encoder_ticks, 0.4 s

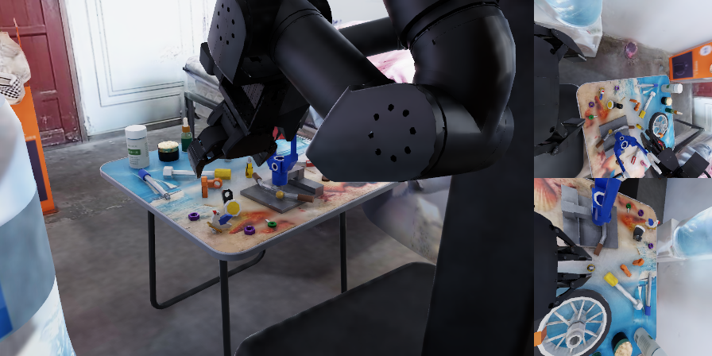R joints -40 -21 66 -69 -3 27 52, 466 -26 61, 0 49 -87, 100 0 0, 24. L joints 41 11 4 -156 12 83 0, 247 224 151, 54 -9 -84, -17 -99 -1, 105. Camera -349 657 461, 69 -61 -40, -66 -75 0
1593,1807,2802,1267,2017,2350,2643,24,2519,2175,2092,272,2180,2988,2050,105

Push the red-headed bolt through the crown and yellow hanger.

1591,1779,2794,1219,2011,2372,2653,26,2519,2175,2092,272,2180,2988,2050,105
